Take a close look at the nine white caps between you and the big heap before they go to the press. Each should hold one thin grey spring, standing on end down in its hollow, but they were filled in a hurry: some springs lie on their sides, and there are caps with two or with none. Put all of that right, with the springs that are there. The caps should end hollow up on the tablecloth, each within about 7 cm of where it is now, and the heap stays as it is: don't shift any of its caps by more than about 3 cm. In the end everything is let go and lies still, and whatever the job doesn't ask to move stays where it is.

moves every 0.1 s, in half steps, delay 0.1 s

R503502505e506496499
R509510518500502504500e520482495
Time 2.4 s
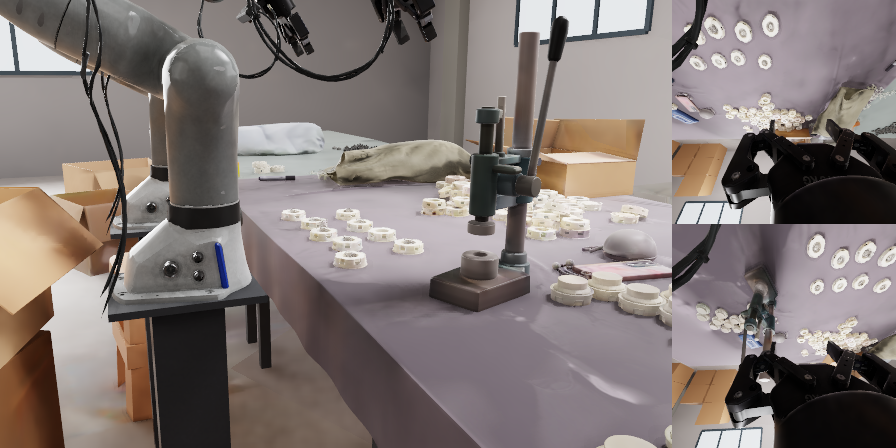C514 R535491502546587520464498593087e390448461 L481489644548586518466500594087e343450578

R517522538503506510500e543462492
R526532561503508514500e569442490
R529540580501508515500e586434493
R526552597497510517500e601430501
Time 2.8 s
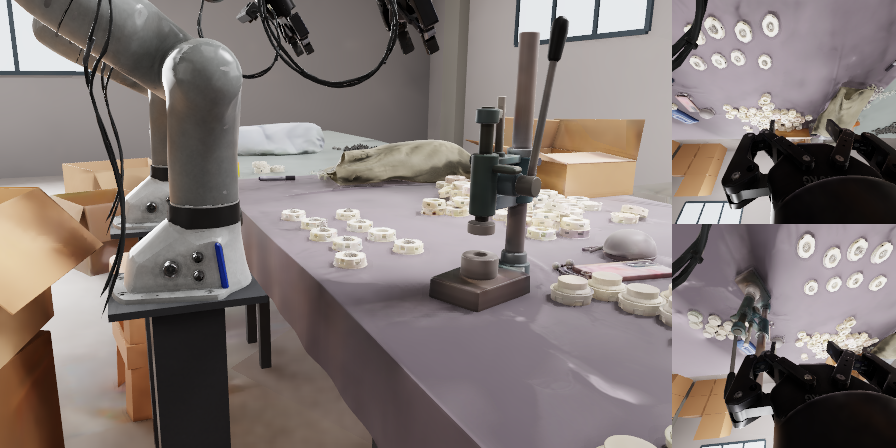C514 R538497511540590519468494595087e398441461 L481489644548586518466500594087e343450578

R521564613498512519500e615430514
R514576625496512520500e624434529
R502586633496512518500e628444545
R487598639493512517500e627454561
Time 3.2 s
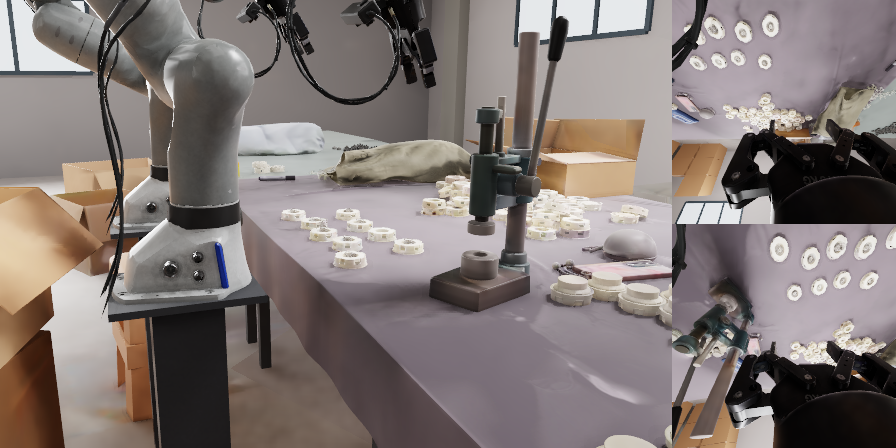C514 R540514538527595514478492597087e424427467 L481489644548586518466500594087e343450578

R471606638492510515500e618468575
R458608631491510513500e606480586
R448606620492510511500e591492591
R440602604491508509500e574502590
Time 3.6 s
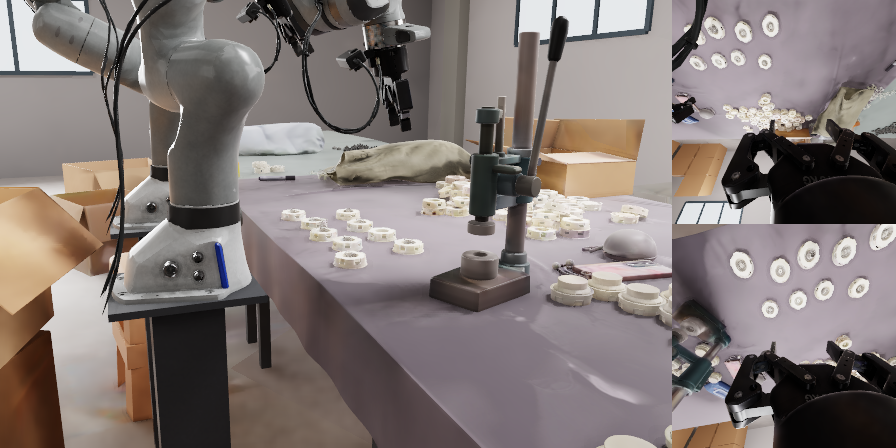C514 R531537566517598507486496599087e446422482 L481489644548586518466500594087e343450578

R440594586493508508500e559510582
R446580567494506505500e545512571
R459558547496504504500e529512553
R475534526e515508530
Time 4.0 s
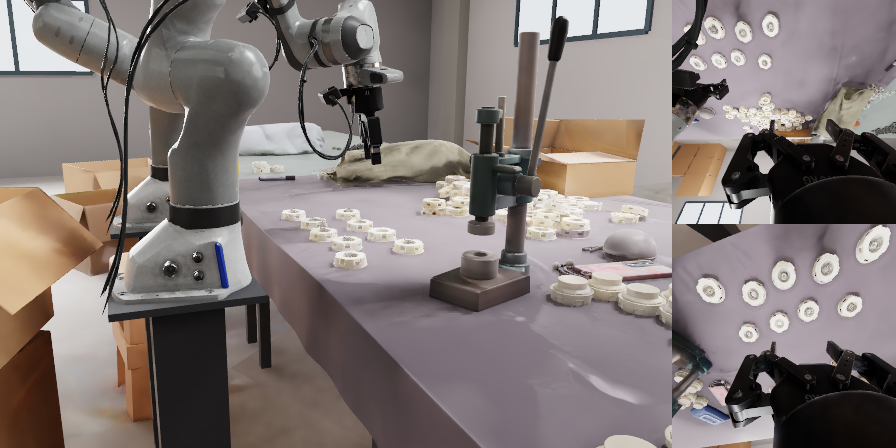C514 R518554580512599501490500600087e456424496 L481489644548586518466500594087e343450578

R494510510e505502511
hold
hold
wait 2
R492504493498494501460
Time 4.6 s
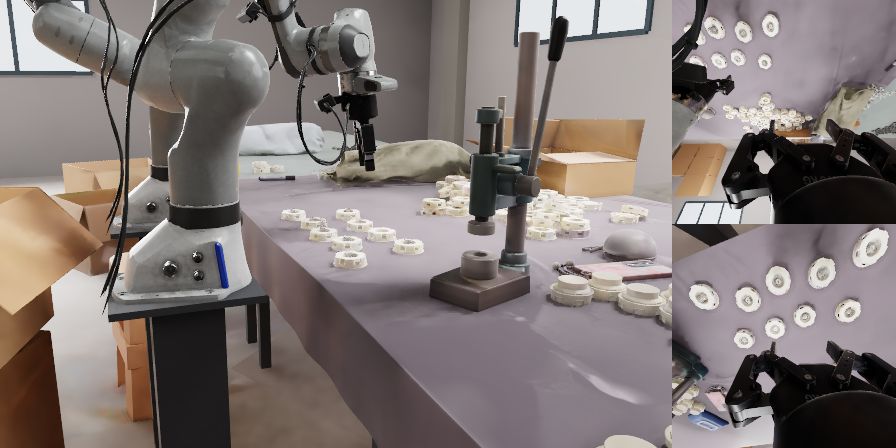C514 R518556582511599501491500600087e457424499 L481489644548586518466500594087e343450578

R481510489499488503460
R462520479498480505460
R451526473499476507462
R443530466499478507472
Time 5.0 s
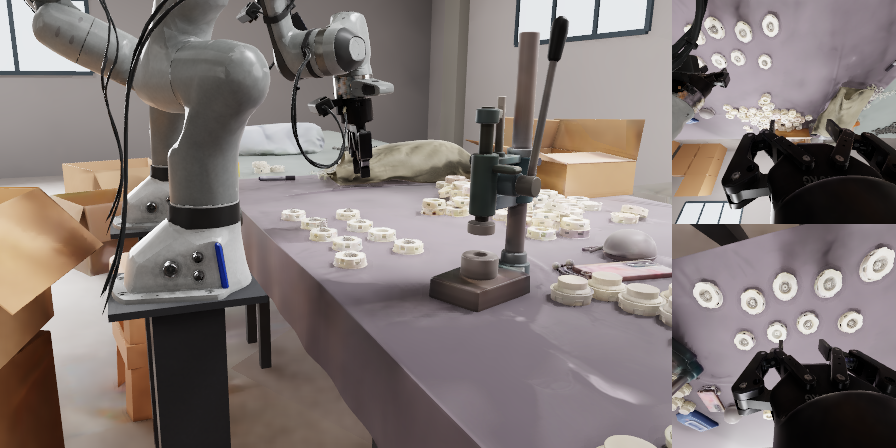C514 R511559578508600500477502597055e456424497 L481489644548586518466500594087e343450578

R443530466501480506481
R451526473500484504491
R452526475500484504500
R453526474498484505500
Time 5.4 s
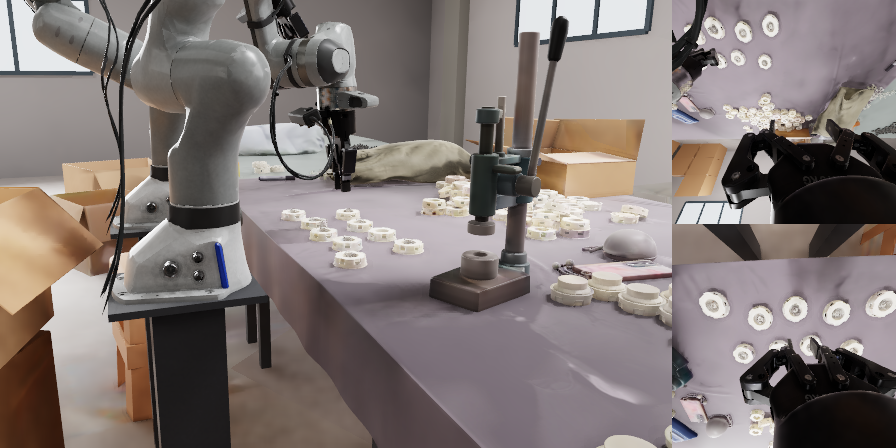C514 R501565572505600500464501593036e453423495 L481489644548586518466500594087e343450578

R455526473501486506500
R472514485502492504500
R481516494501492502500
R486520498499490503500
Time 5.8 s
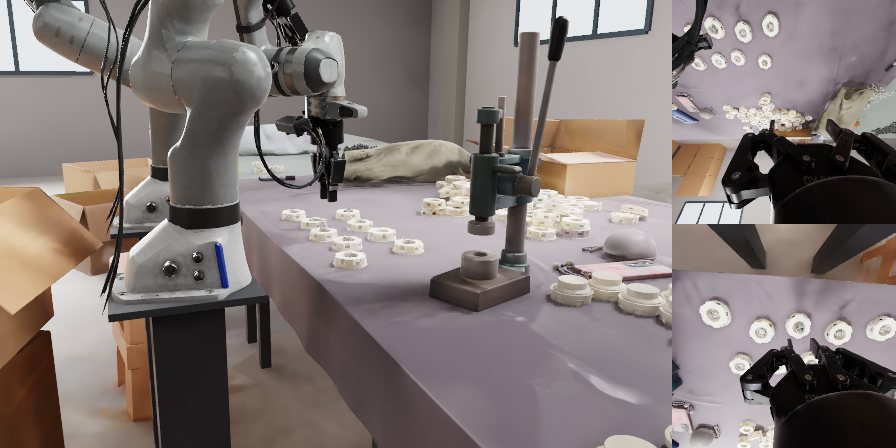C514 R495569568502600501458500591036e452423494 L481489644548586518466500594087e343450578

R487526496499492503500
R490522498499494503500
R490516498
R491514500501496502500
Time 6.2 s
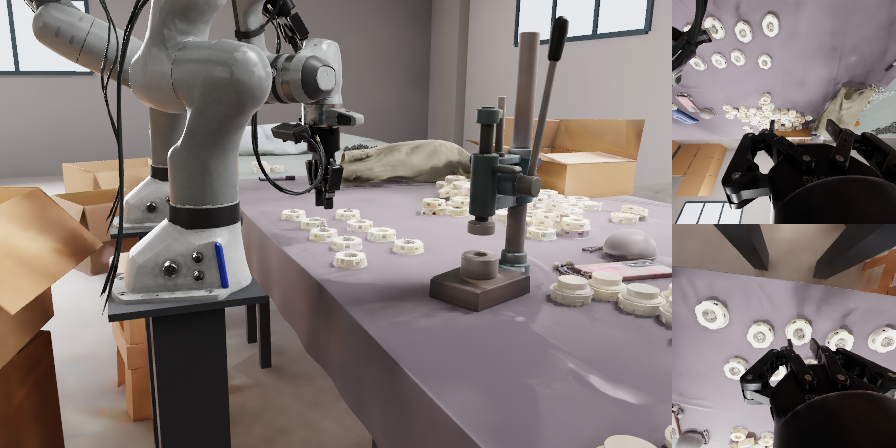C514 R492573567501600500452501588036e454424497 L481489644548586518466500594087e343450578

R492516497
R492516497501496502500
R491514500499494503500
R494508501
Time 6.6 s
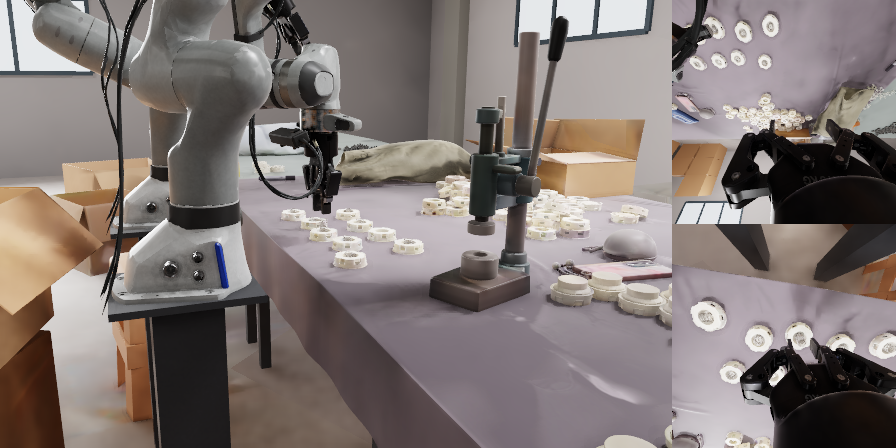C514 R491576566500600500450500586036e455424499 L481489644548586518466500594087e343450578

R499504503
R499500503
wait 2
R502510504
R504520509
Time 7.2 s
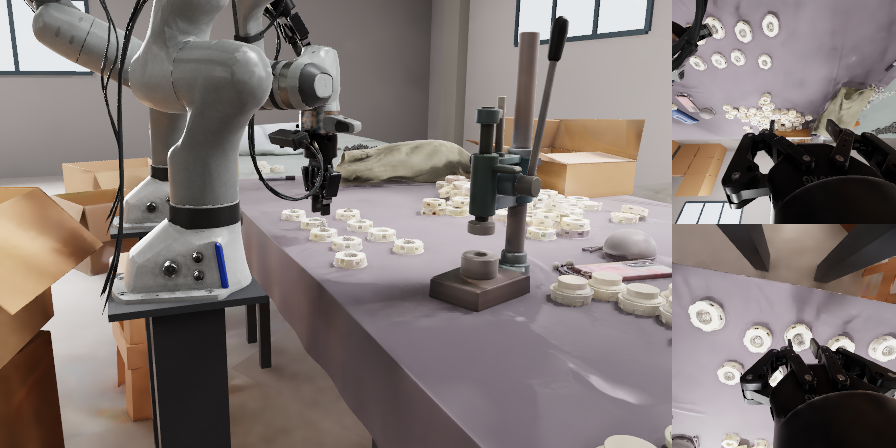C514 R491576567500600499449500586036e456425500 L481489644548586518466500594087e343450578

R506526513
R508524512
R507516505
R506512504
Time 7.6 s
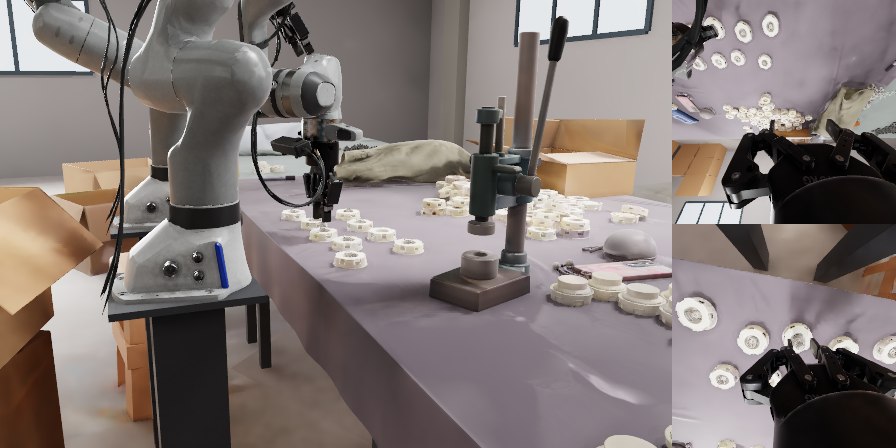C514 R492581569499600500449500586036e458426505 L481489644548586518466500594087e343450578

R503506501502500499464
R503504501502500499464
R502502499500500500468
R500500500500500500477
